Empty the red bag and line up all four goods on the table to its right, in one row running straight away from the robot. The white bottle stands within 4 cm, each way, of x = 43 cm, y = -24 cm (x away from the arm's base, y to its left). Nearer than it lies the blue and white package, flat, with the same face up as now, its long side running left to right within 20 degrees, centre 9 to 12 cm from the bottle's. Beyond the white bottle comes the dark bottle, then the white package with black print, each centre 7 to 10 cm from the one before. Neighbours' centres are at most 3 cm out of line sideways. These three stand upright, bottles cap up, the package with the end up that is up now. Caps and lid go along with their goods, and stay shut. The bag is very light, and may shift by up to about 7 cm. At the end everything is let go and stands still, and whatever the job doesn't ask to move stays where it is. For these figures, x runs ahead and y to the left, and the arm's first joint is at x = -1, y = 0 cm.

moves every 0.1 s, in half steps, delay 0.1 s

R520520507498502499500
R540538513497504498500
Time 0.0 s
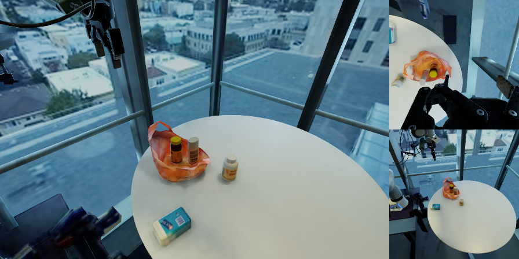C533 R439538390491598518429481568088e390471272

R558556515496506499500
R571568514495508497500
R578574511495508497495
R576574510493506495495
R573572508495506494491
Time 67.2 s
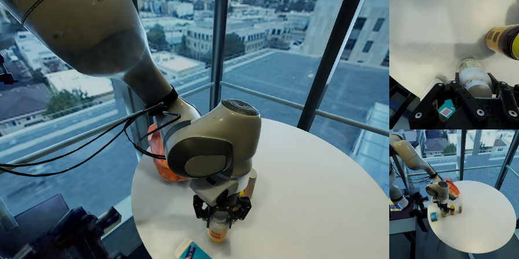C533 R516626321498600497600502496055e435481300

R495502504508498496533
R492502501505498496533
R492500501504498498525
R493498503503498500516
R494496501503500500507
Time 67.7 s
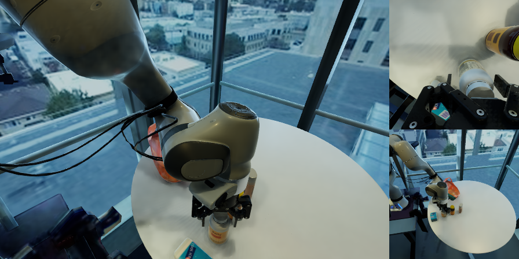C533 R516627322499600499600501497088e435481299

R496496502
R494496501
R496496502
R496496502
R496496502
R494496501
R494496501
R490470497
R483444496
R483418496
R480398493
R480388490
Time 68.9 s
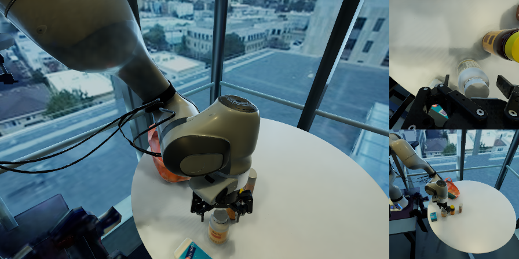C533 R516620323501600501600499498088e431479296

R478386489
R477388491
R480392490
R489396495
R499400494
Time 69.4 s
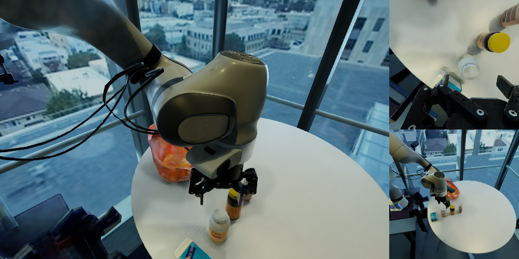C533 R515601323501600502600499498088e421474288

R502428494
R500456493494502501500
R497480490493502503500
R495494489493502503500
R494496491493504503500
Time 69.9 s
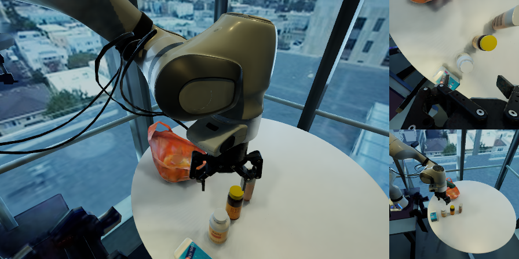C533 R516592323501600503600499499088e417472284

R495496489493504503500
R495496489493504503500
R495496489493502503500
R495496489493502503500
R495496489493502503500
R495496489493502503500
R495496489493502503500
R497494493494502501500
R500494497
R500494500
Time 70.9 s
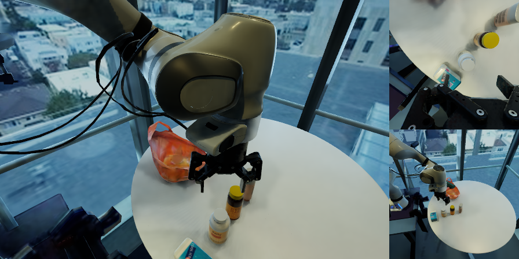C533 R515592322500600500600500498088e417472284

R498494499
R498496499
R498496499
R500496500
R500496500
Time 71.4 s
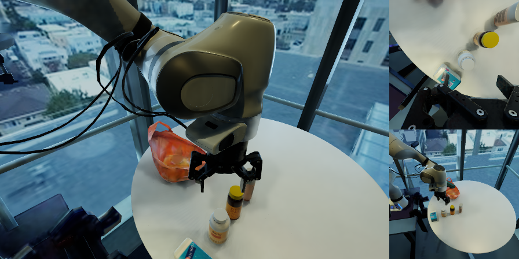C533 R515592322500600500600500498088e417472284

R500496500
R500496500
R498496499
hold
hold
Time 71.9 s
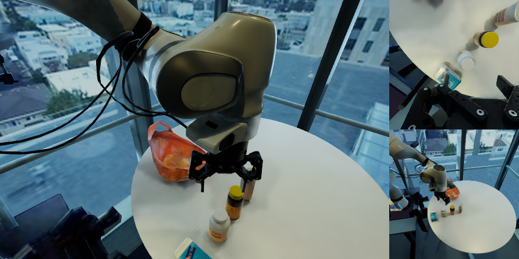C533 R515592322500600500600500498088e417472284

hold
hold
hold
hold
hold
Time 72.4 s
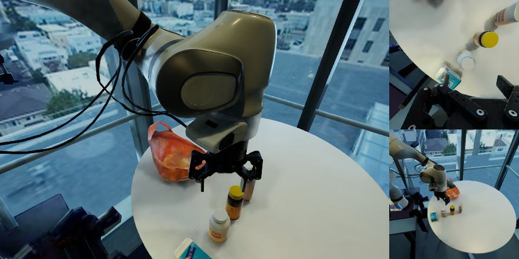C533 R515592322500600500600500498088e417472284

done
